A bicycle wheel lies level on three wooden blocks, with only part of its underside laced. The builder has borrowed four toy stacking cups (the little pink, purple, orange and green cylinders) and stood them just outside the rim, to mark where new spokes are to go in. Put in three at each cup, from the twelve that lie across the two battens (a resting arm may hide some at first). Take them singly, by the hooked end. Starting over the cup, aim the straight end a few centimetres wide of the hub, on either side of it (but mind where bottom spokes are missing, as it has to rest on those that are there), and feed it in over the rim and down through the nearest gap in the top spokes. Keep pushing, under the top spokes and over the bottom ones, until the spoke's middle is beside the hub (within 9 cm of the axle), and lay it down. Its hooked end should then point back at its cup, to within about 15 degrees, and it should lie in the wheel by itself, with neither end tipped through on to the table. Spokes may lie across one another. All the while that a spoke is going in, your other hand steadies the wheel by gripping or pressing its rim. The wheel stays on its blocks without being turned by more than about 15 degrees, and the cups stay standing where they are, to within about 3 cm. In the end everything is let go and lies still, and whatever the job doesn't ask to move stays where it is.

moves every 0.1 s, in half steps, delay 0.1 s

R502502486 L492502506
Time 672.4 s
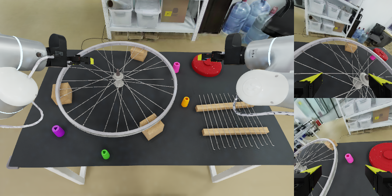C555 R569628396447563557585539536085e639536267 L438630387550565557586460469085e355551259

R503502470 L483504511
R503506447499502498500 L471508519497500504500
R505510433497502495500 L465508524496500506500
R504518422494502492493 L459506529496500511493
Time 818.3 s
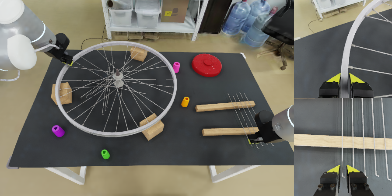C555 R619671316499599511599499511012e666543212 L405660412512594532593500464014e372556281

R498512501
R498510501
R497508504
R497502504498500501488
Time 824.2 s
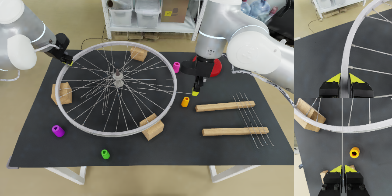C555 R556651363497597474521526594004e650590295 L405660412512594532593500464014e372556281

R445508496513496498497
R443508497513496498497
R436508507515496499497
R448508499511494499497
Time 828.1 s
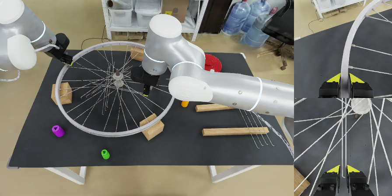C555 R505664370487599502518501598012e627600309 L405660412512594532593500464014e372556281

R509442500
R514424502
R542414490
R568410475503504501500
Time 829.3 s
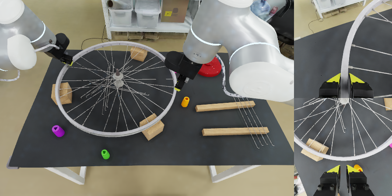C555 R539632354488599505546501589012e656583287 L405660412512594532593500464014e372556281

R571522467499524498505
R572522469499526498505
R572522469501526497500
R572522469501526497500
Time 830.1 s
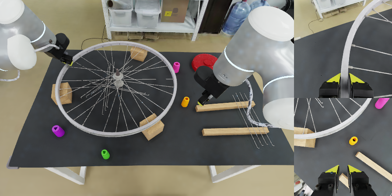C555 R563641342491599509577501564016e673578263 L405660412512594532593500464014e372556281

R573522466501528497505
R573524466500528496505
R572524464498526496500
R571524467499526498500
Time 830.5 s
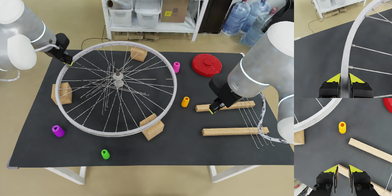C555 R575645336493599510587501548020e678573249 L405660412512594532593500464014e372556281

R573522466499526498500
R574524465498524496500
R574524465498524496500
R573524464498522496500
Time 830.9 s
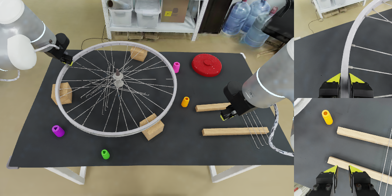C555 R587648331495599511594501533020e679566234 L405660412512594532593500464014e372556281

R573526464498522496500
R573526464498520496500e478446424
R575526463496518496505e468440427
R573526462496516496505
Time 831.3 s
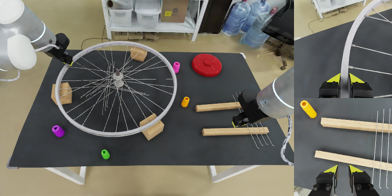C555 R600653325496599511598502521023e675555219 L405660412512594532593500464014e372556281

R573524464498514496500
R573526459497512495500
R577532457495512494500
R568530462495508494500
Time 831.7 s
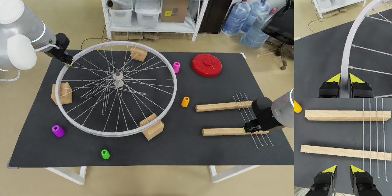C555 R611656320496599513599503514025e663540210 L405660412512594532593500464014e372556281

R556526468495506494500
R545522473495504494500
R536520478
R530516483e467476505
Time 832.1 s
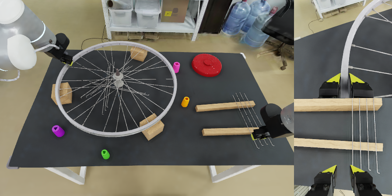C555 R619660316498599511599501512025e651528209 L405660412512594532593500464014e372556281

R525514483
R522512485
R516512488
R513510491
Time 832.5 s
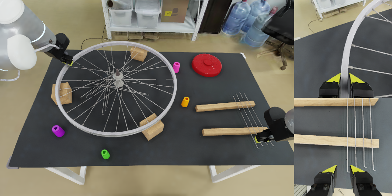C555 R622662314499599511599500512025e647526210 L405660412512594532593500464014e372556281

R512508492
R512508492
R512508492
R509506491
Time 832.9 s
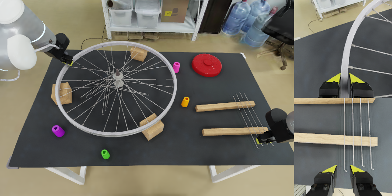C555 R624663313499599510599500512025e646525210 L405660412512594532593500464014e372556281

R506504495
R504502496
R503502496
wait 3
R501518502500500500486
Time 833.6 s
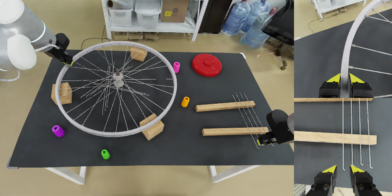C555 R625663313499599510599500511025e648526210 L405660412512594532593500464014e372556281

R501530506500500500486
R500536504500502504492
R498528505501502506500
R498524501
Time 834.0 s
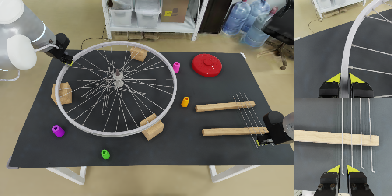C555 R625668314500599511599499512012e656533210 L405660412512594532593500464014e372556281

R498520501
R496516502
R496514502
R497512504
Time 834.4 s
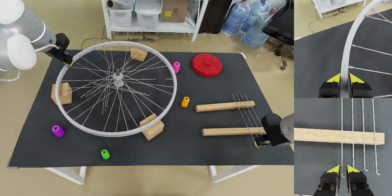C555 R625672314499599510599500512012e662539210 L405660412512594532593500464014e372556281

R499510503
R497506504
R499500503500500500488
R499496503500500500488
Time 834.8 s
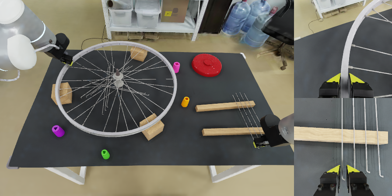C555 R625673314499599510599500511004e665542210 L405660412512594532593500464014e372556281

R499494503
R500496504
R500496504
R499498503
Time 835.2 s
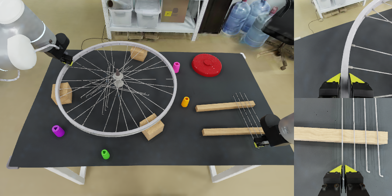C555 R625673314499599510599500511004e663540210 L405660412512594532593500464014e372556281

hold
R499484503
R499470503
R496456506
R493450508
R464434531499492498497
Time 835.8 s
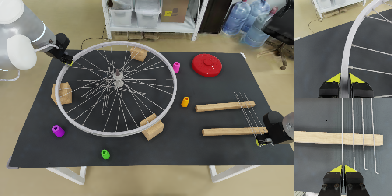C555 R624666314497599510599502511004e660537210 L405660412512594532593500464014e372556281

R443422551499486498497
R422418572502472508497
R420426569500462513497e617640542
R425436564497462517497
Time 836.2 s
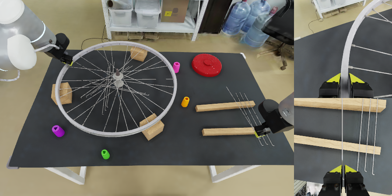C555 R615654321498600502596502527004e670548213 L405660412512594532593500464014e372556281

R435442557496462515497
R444452550495462513497
R449458545495464512497
R450468543494464510497
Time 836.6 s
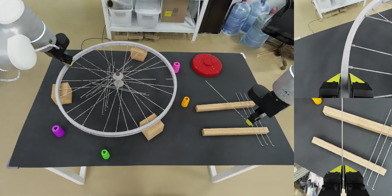C555 R606646328491599495585511551004e680565226 L405660412512594532593500464014e372556281

R450476543494464510497
R449486541491464509497
R449492541491466509497
R448496539492466511497
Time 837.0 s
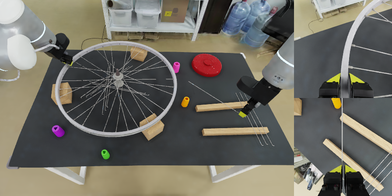C555 R598643335489598486568518571004e681575243 L405660412512594532593500464014e372556281

R450498538491466509497
R450498538488466508497
R446498540489466510497
R442498545491466509497
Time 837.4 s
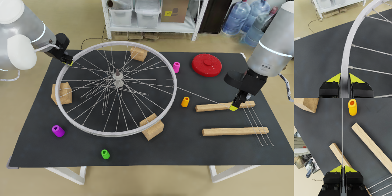C555 R590642341489596476547527584004e676583261 L405660412512594532593500464014e372556281

R439500544490464507497
R434500546490466507497
R434500546490472507497
R455500531494484505497
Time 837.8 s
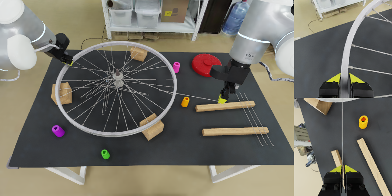C555 R580642349492594467525534591004e667588277 L405660412512594532593500464014e372556281

R461506526496490504497
R466510526496490502497
R465512524496492502497
R471510519498494501497
